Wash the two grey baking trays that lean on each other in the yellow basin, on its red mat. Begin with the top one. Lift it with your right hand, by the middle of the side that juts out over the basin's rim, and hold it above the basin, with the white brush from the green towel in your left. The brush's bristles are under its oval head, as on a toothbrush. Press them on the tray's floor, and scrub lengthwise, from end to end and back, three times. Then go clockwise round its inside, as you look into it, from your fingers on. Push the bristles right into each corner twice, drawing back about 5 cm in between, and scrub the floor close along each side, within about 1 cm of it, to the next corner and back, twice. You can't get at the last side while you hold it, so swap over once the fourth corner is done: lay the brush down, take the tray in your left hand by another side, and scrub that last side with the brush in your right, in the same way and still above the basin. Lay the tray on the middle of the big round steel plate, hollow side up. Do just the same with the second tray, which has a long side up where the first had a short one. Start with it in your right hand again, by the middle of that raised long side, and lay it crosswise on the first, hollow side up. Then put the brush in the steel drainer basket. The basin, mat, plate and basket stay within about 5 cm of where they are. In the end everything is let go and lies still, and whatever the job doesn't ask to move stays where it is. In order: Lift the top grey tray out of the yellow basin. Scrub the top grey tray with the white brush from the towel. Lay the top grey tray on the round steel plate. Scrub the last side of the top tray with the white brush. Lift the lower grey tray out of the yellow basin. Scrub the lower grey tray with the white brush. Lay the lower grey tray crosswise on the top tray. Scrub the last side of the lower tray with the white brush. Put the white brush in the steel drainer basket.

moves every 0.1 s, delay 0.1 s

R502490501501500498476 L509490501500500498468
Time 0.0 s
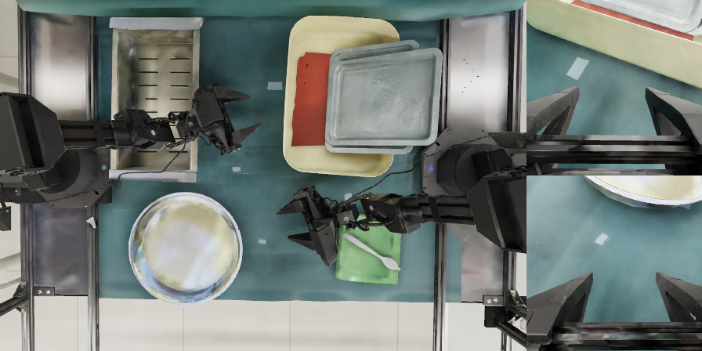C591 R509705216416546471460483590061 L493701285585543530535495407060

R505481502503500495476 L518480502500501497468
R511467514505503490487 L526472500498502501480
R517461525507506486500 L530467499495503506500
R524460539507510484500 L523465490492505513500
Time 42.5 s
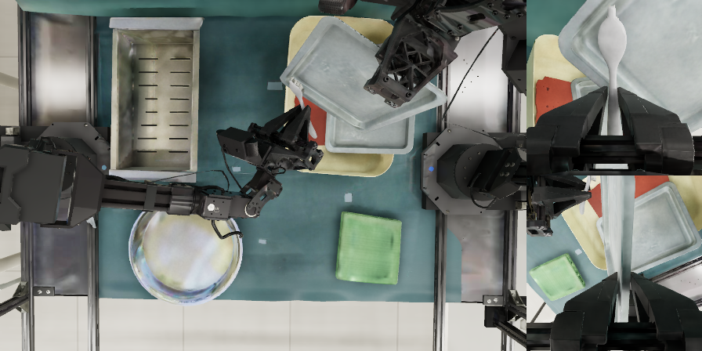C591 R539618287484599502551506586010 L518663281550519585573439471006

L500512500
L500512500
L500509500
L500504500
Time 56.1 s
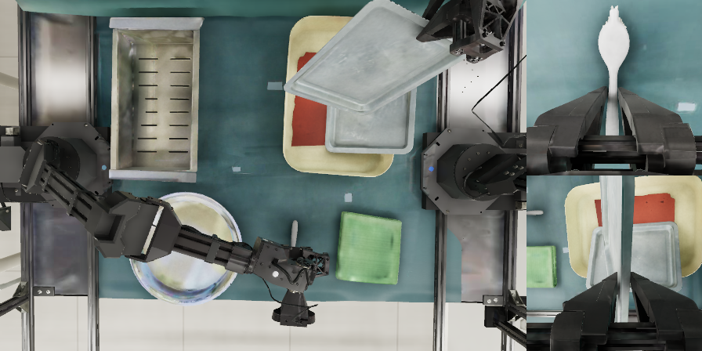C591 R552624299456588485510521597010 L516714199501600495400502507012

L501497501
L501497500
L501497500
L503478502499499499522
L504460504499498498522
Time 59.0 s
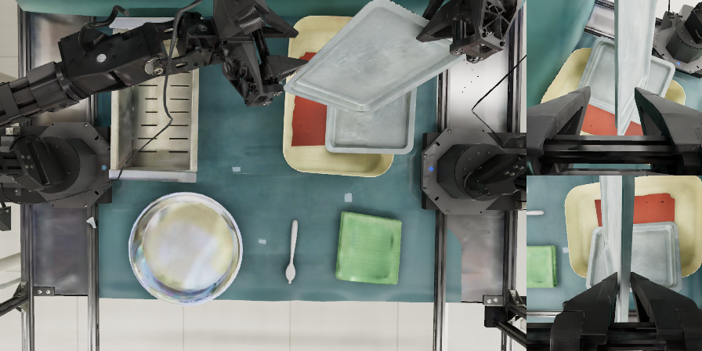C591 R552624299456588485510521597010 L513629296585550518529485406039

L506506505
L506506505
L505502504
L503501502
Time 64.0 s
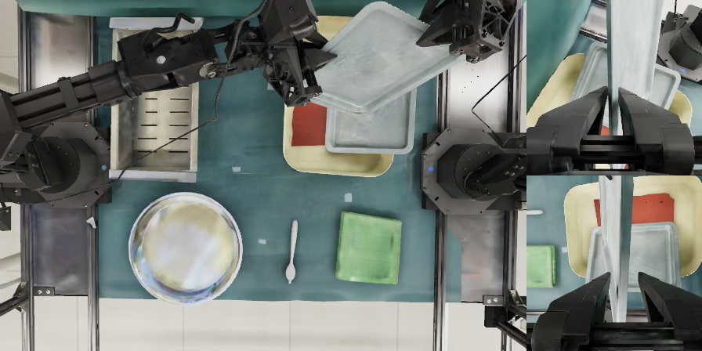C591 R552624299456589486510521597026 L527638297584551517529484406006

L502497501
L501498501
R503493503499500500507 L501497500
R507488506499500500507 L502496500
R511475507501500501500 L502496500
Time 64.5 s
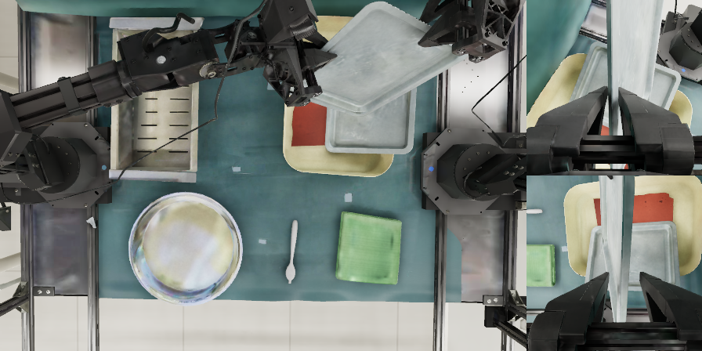C591 R553623299456589486510521597031 L527638297584551518529484406006

R513465508504500503500 L501497500
R501457493511492509500 L501498500
R490456480517485513500 L502498500
R479472455513474512500 L501499500
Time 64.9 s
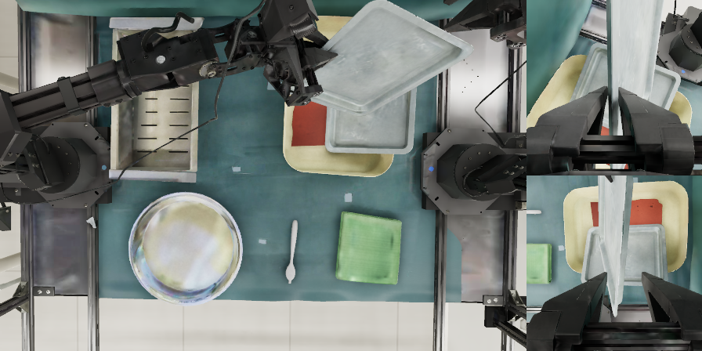C591 R555611300451587491505513599033 L527637297585550518529484406006

R473488436508466510500 L499499501500499499494
R470514428499462504500 L497501503498498500494
R470533430492461499500 L494503505497497500494
R473545432488462495500 L491506508495496501494
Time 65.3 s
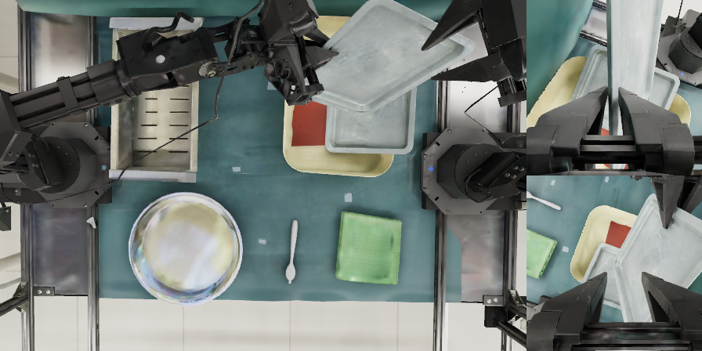C591 R546607279448583478464502593033 L527637298585550518530483406006

R475550434487463494500 L488506511494495501494
R477552435486465495500 L487506510493495501494
R478554436486467496500 L487506509493495501494
R479556438487470498500 L489507506494495501494
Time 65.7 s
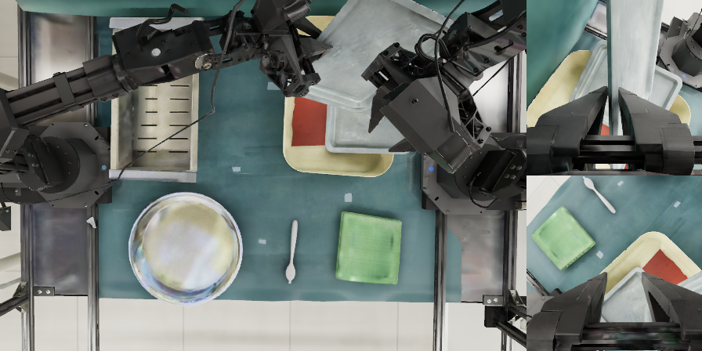C591 R537622257467579448428514568033 L525638301584551519535477409006

R480557439487472499500 L490508505495496501494
R481558440488475501500 L491508503496497500494
R481559442488477502500 L492507502496498500494
R482560443489481504500 L495506499497498500494
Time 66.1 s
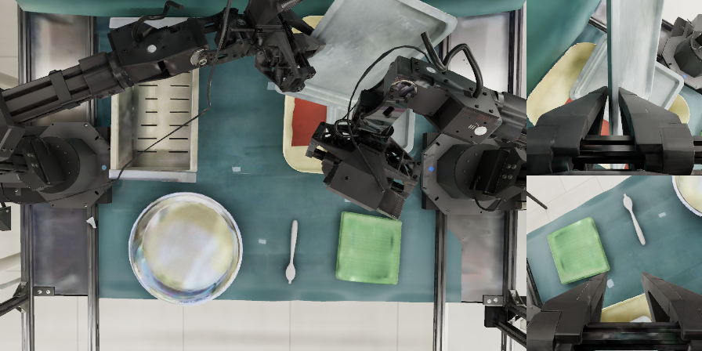C591 R529641236486571431409519537033 L523640302582553520539472412006

R483562443490484505500 L497506497
R485563445491487506500 L498508495499500501494
R486564446492489507500 L499511493
R488566448494492507500 L501511490499501502494
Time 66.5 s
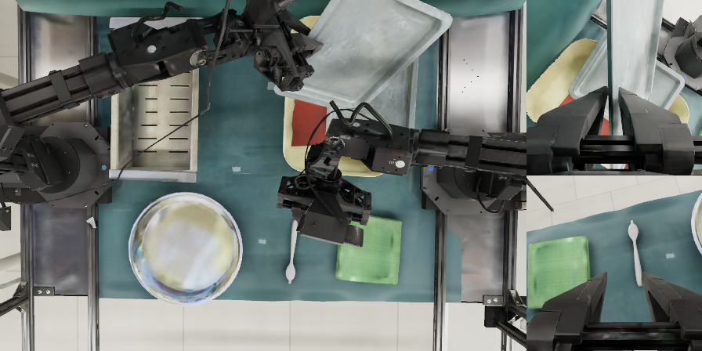C591 R521661218494562422402511516033 L522642303582553520541470414006

R489568450495495507500 L503511488499502502494
R492569457496498505500 L503509486499503501494
R494569464497500504500 L503509488
R498558477 L502508491
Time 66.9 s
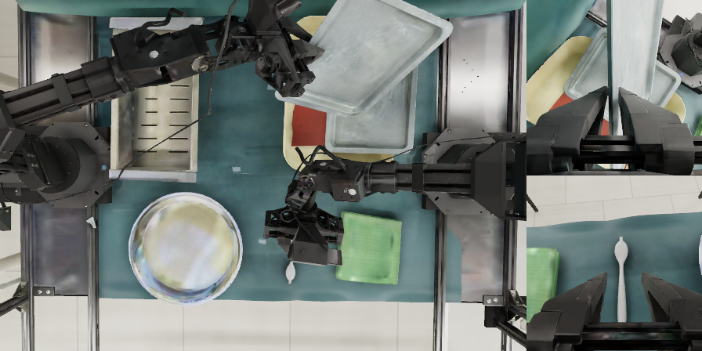C591 R516684202493558419400500509033 L523643300582553519540469414006

R502547486500501500500 L501507493
R504528494 L500507495
R505514497 L500507495
R506505497 L500507496
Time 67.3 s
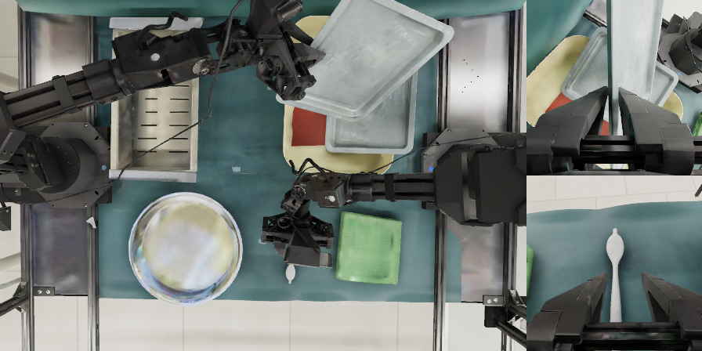C591 R514698198490558419401497510033 L523643299583553518539469414006

R507503497 L500507496
R507502497 L500507496
R506501498 L499507497
R504501498 L500505498
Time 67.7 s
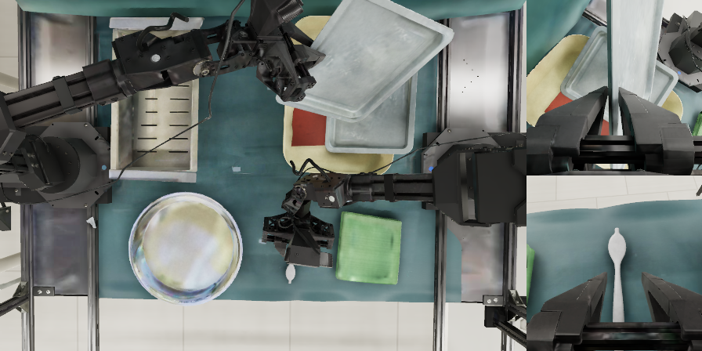C591 R515699198491558419401498510033 L523643298582554518539469413006

R502500499 L500504499
L500503500
L500502500
L500502500
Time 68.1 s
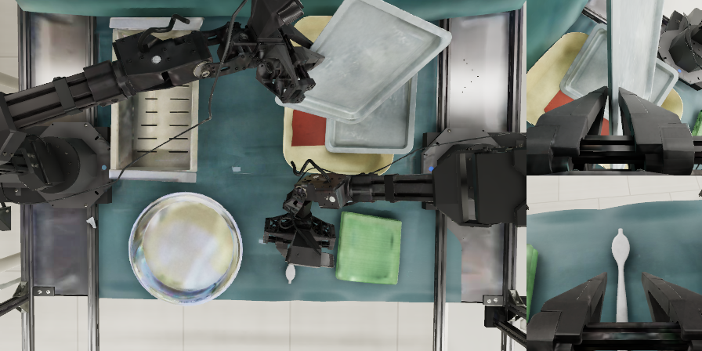C591 R515699197491558419400499510033 L523644298582554518539469413006

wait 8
R500510500
R501521500
R502531500500499498500
R501535499
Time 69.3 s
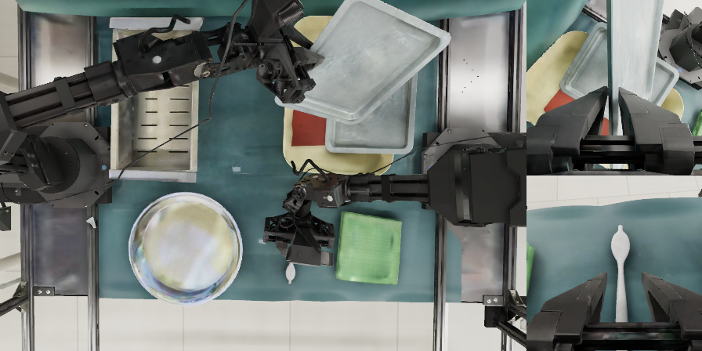C591 R515703197491557418400498509033 L523644298582555517539469413006

R500529499
R499523500
R498513500
R498506500
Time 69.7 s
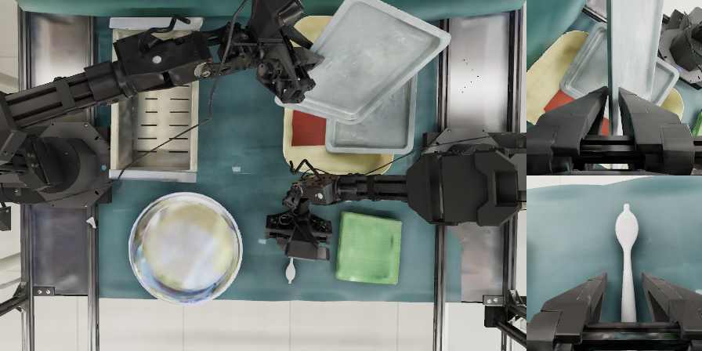C591 R516712197493557418400501509033 L523644298582555517539469413006

R498502499
R498502500
R498501500
R498501500
R498500499
hold
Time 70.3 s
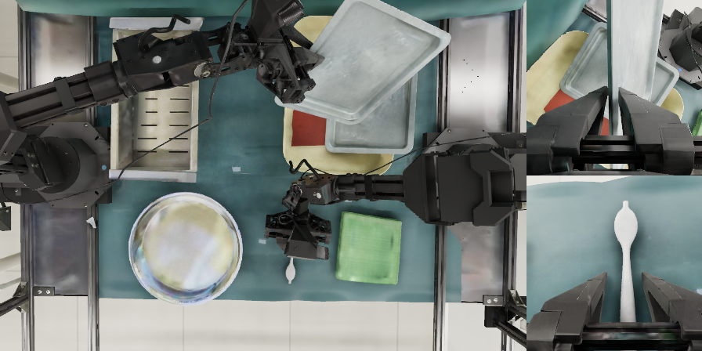C591 R516713197493557418400501509033 L523644298582555517539469413006

hold
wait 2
R500500500500500500467
R500500500500500500467
R500500500500500500481
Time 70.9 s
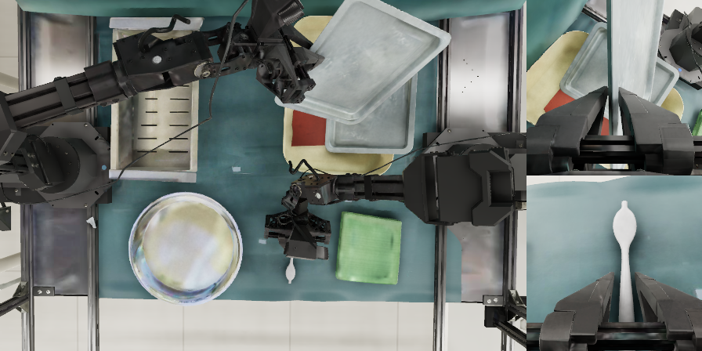C591 R516713197493557418400500509013 L523644298582555517539469413006

R500500500500500500494
R500500500500500500494
R500500500500500500494
R500484500
R500468500
R505450507509500496494
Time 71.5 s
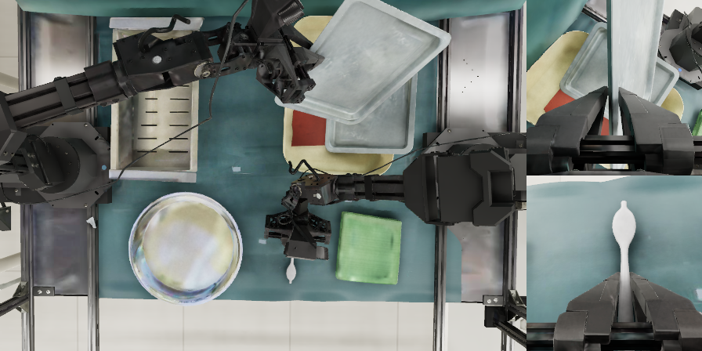C591 R516712197493558419400501509007 L523644298582555517539469413006

R512440513517500492494
R518442525528503491494
R521446535535506491494
R521452545539514493494
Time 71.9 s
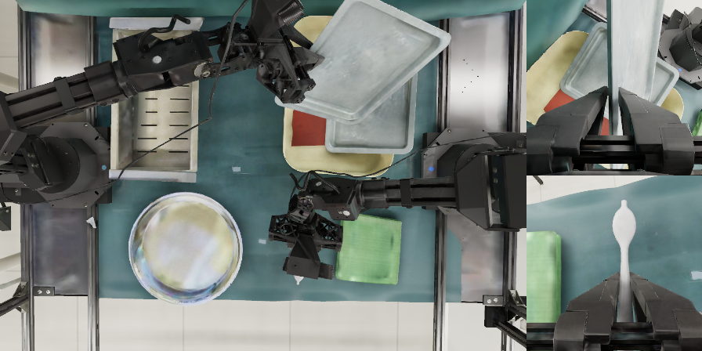C591 R521695203500575434402513515007 L523644298582555517539469413006

R519455550541520495494
R517457555541526500494
R516457557540530503494
R513456558537534509494
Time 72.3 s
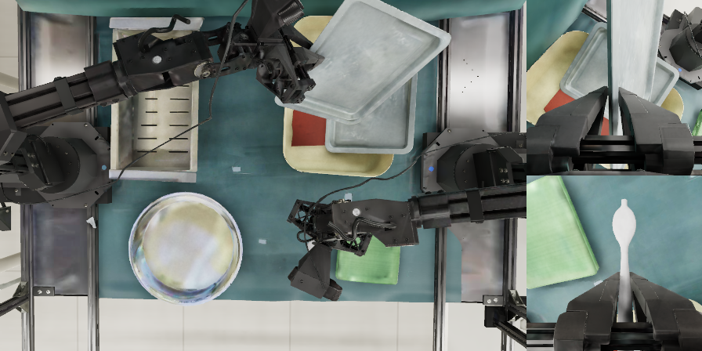C591 R529680220498598478412508547007 L523644298582555517539469413006

R512456558535536514494
R510455556531538519494
R512456555529538522494
R511456554526537526494
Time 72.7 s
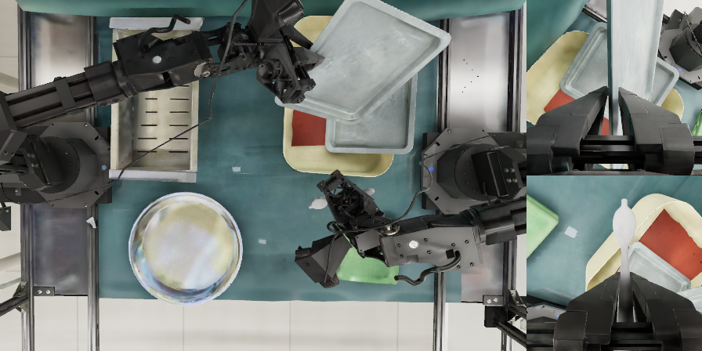C591 R534665238484596523445472579007 L523644298582555517539469413006

R510457553525536529494
R509456551523534533494
R509455549523532535494
R508454547522528539494
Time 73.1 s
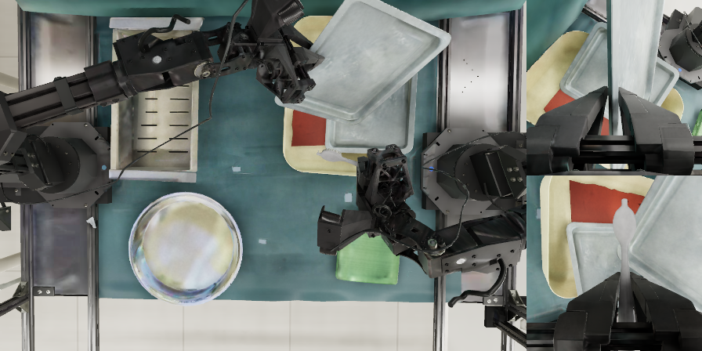C591 R539650256472576559500439579007 L523644298582555517539469413006

R507454546522525541494
R505454547523520544494
R503455547525517545494
R499467553526510541494
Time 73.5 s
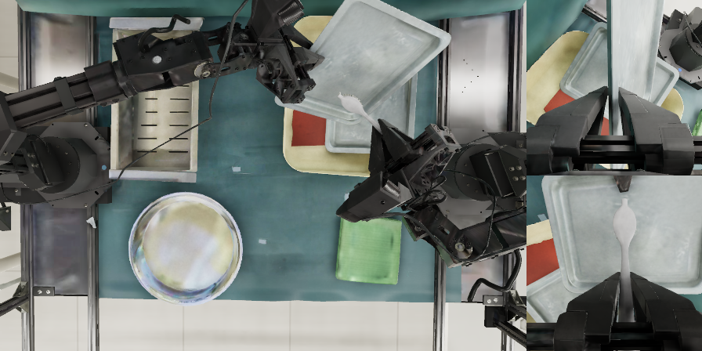C591 R542634271464541584555437555007 L523644298582555517539469413006

R496477558526506536494
R496494551519502521494
R498506542512500508494
R497508523507499501494
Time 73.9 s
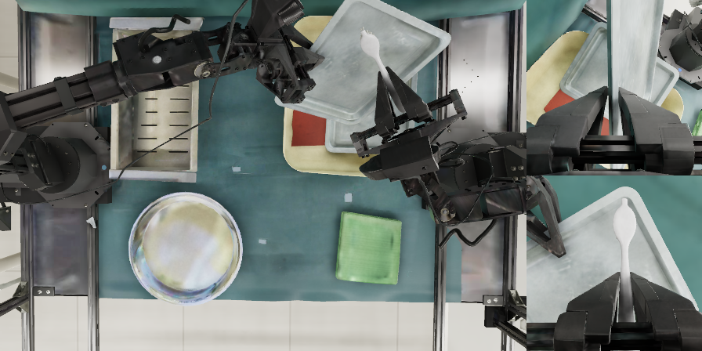C591 R543628289463506593581453535007 L523644298582555517539469413006

R497504510504499500494
R497501502503499500494
R497501501
R497502501
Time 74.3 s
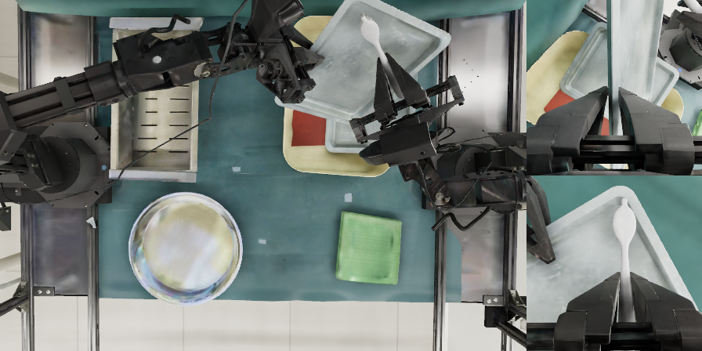C591 R543629293463503593581453534007 L523644298582555517539469413006

R497502501
R498501501
hold
hold
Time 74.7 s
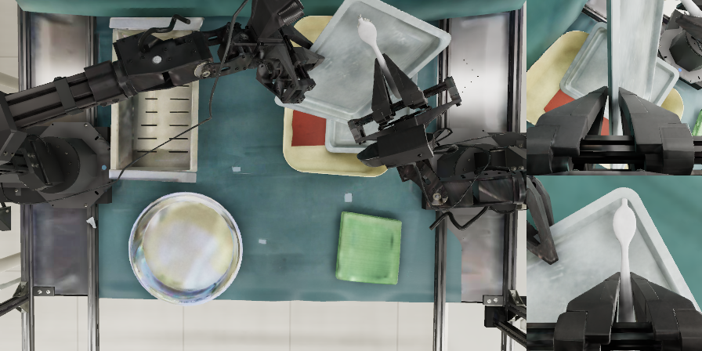C591 R542629292462502592581452534007 L523644298582555517539469413006

hold
hold
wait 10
R499501503
R497501505500501499494
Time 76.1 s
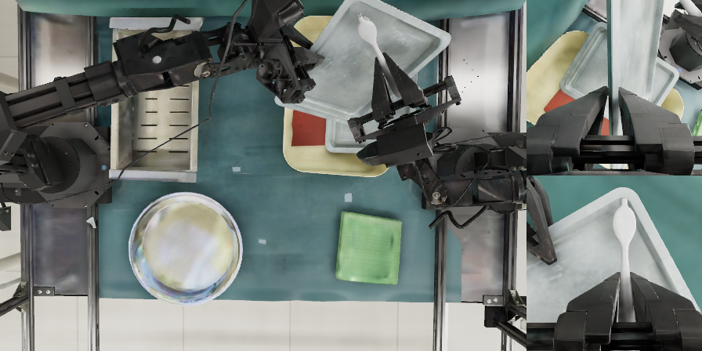C591 R542630293462501592581452534007 L523644298582555517539469413006

R498509513499503497494
R500515518498503496494
R500511516498502498494
R499505512499500500494
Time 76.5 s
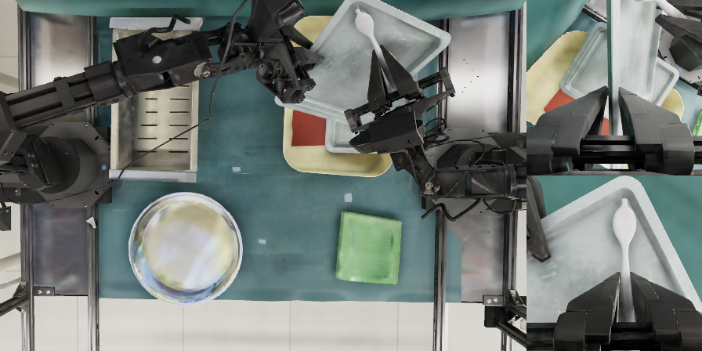C591 R542633297465504593580449532007 L523644298582555518539469414006

R508503503500499499494
R519503499501498498494 L501500496
R532514492499505507494 L501499496
R540524486496512516494 L501500496
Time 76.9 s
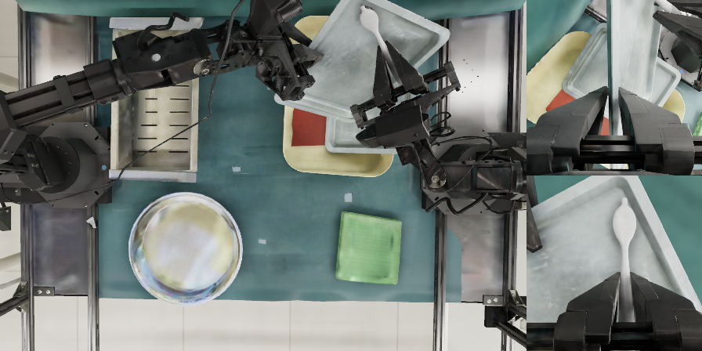C591 R546634299464503593580450533007 L523644299582555518540469414006

R545529483495517524494 L501501497
R545531483495518527494 L501501497
R534527487497519525494
R522522489499520522494
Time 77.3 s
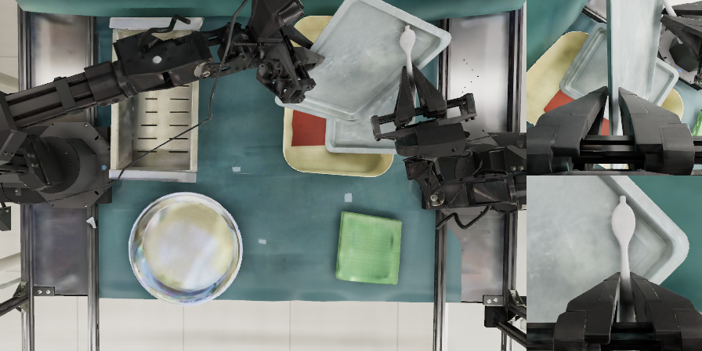C591 R560644293481501598596480518007 L523644298582554517539469413006

R509509498499507501494
R499497504498494483494
R479481510499485473494
R465472514502482471494
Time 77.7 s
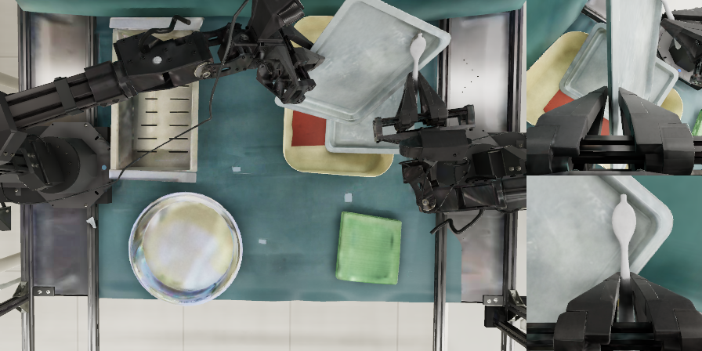C591 R562646292486502599596477514007 L523644298582554517539469413006

R456467516503482475494
R453464516501483481494
R457472512500489491494
R461479509499495500494
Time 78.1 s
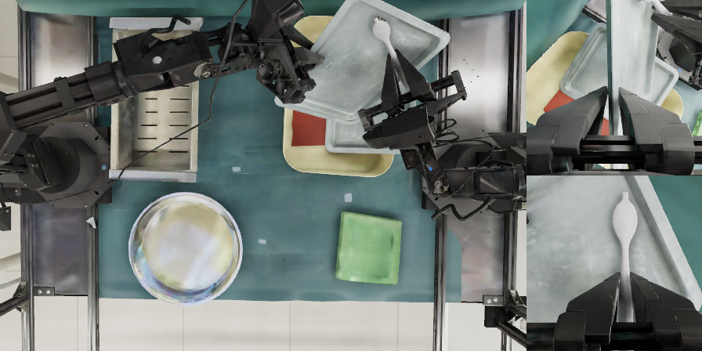C591 R548637298468509594580448532007 L523644298582554517539469413006

R488491501499499501494
R513497497500501499494
R533509491498508508494
R541522486496513517494
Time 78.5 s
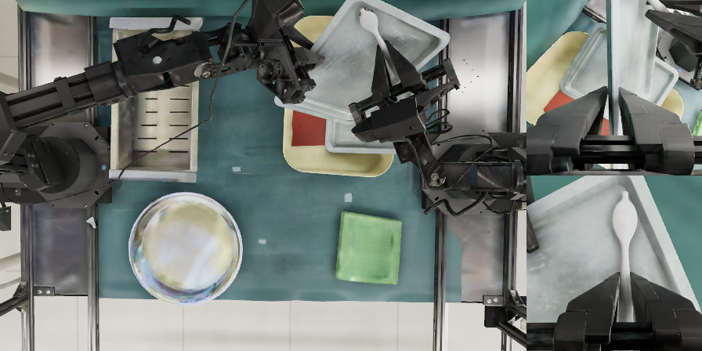C591 R546635299467509594580449533007 L523644298582554518539469413006

R544530485495517525494
R544533485495518527494
R534528488497519525494
R523523490498519521494
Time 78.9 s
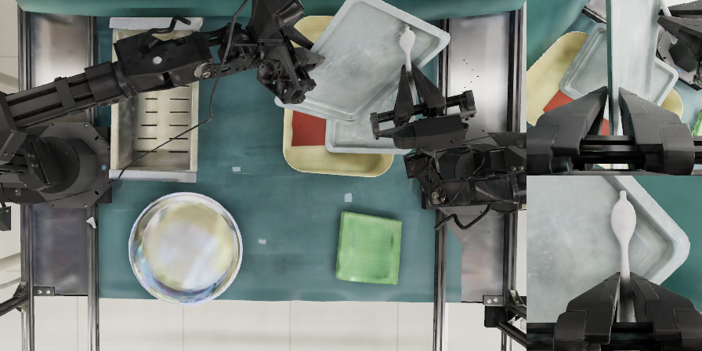C591 R559645294484508598596479518007 L523644298582554517539469413006

R508508498499507502494
R497494504498493484494
R479479509500484473494
R466469512502482471494
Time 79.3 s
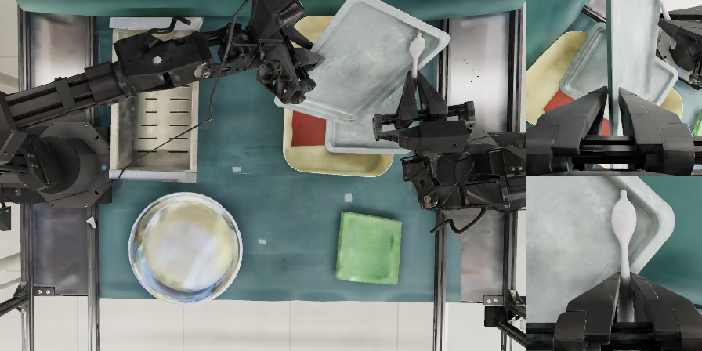C591 R562647293488510599596477514007 L523644298582554517539469413006

R456465514503482476494
R452464514502482481494
R456471511500489492494
R461479507498497500494
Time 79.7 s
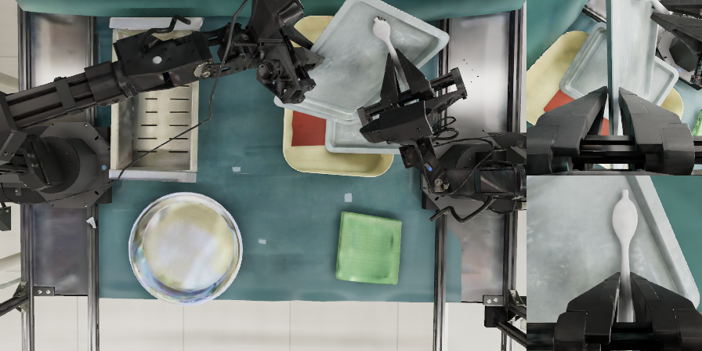C591 R548637298472515595580448532007 L523644298582554517539469413006

R480485494498501503494
R497486483499502502494
R504491478
R503496476
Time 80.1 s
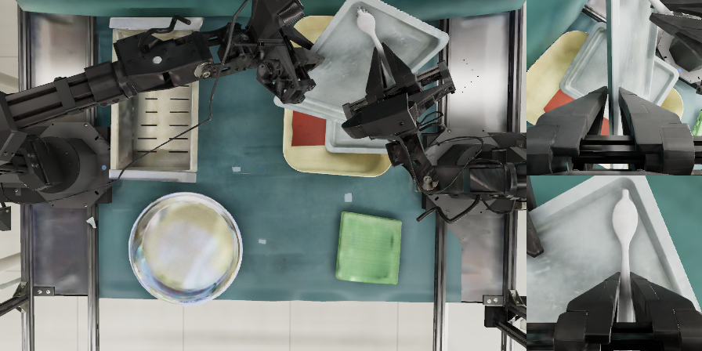C591 R543634297473516595580449532006 L523644298582555517539469413006

R501496485
R500497492
R500497496
R500497497
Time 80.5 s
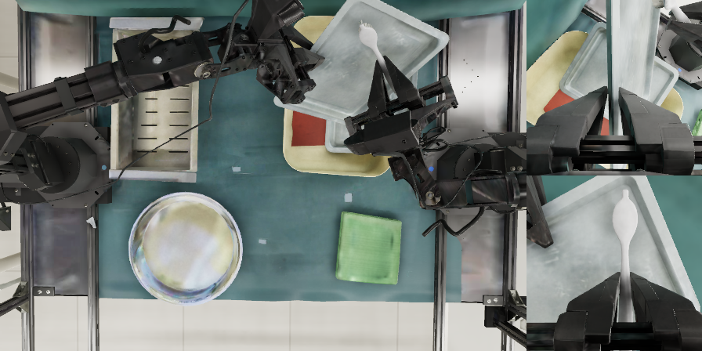C591 R543633293473516595580449531006 L523644298582555517539469413006

R499497497
R499497497
R499498497
R499498498
hold
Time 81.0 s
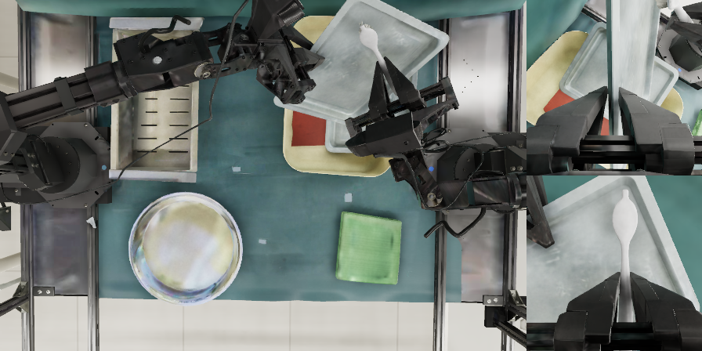C591 R543633293472516595580449532006 L523644298582555517539469413006

hold
hold
R501494487499500499494
R501488473498500497494
R500497457492497485494
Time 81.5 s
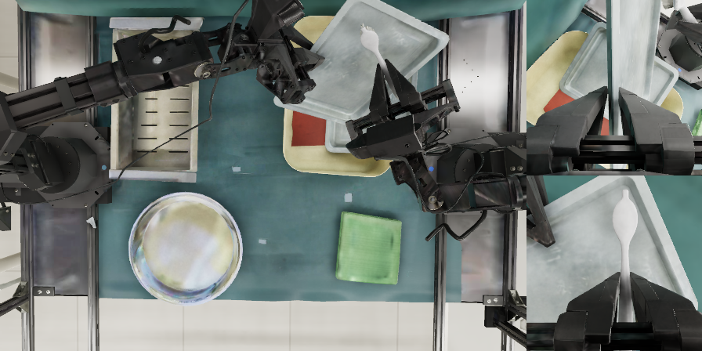C591 R544632290472517595580449532006 L523644298582555517539469413006

R499509449485493474494
R496527447480487465494
R492538448477482460494
R489543451478477459494
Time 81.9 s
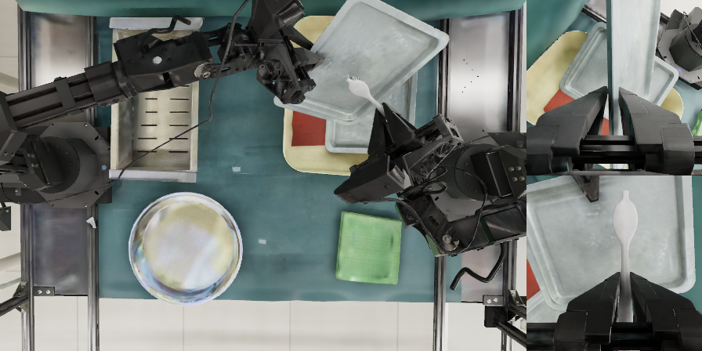C591 R543636273472542586556434551006 L523644298582555517539469413006

R487545453479474461494
R484545452479469464494
R484544451479467467494
R483542450478464471494
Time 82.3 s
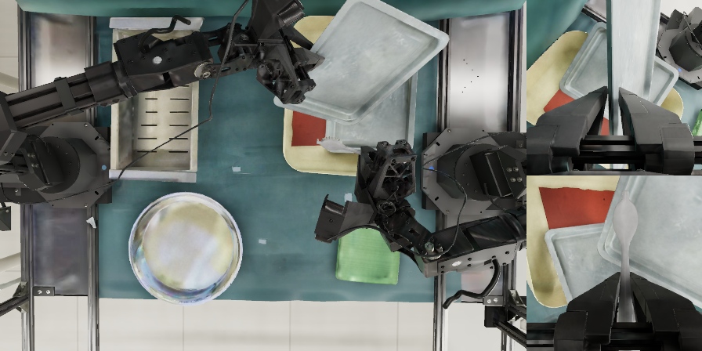C591 R538651256475575561499436577006 L523644298582555517539469413006

R483542450477463473494
R481542448475462478494
R481541446474461481494
R479540444472460487494
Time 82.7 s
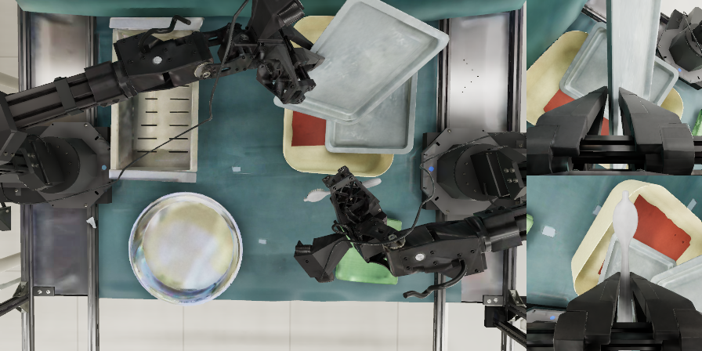C591 R532666238482595527443468576006 L523644298582555517539469413006

R478539441469460490494
R477540441467462495494
R477541440465465499494
R476545443464471504494
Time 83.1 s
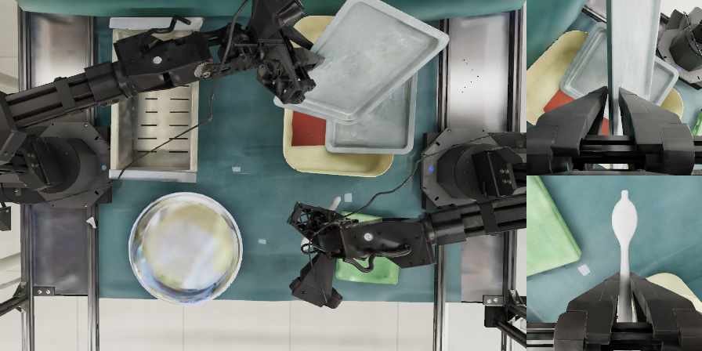C591 R526681218492599485408498540006 L523644298582555517539469413006

R475547445464476507494
R477550458469486508494
R482553469475494506494
R489546484484500502494
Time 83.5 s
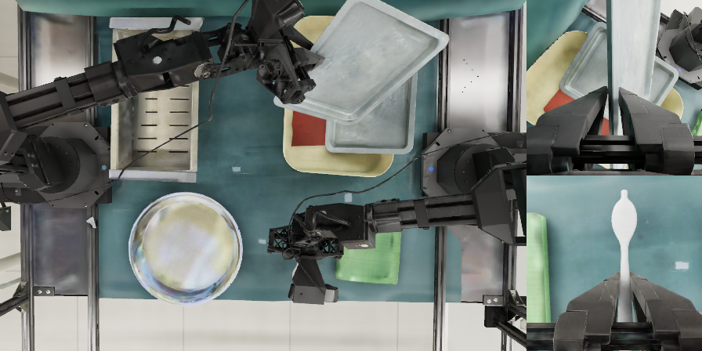C591 R518698200495585448400499508007 L523644298582555517539469413006

R495538493491503500494
R497527500496504499494
R499521502498503499494
R499511503499503499494
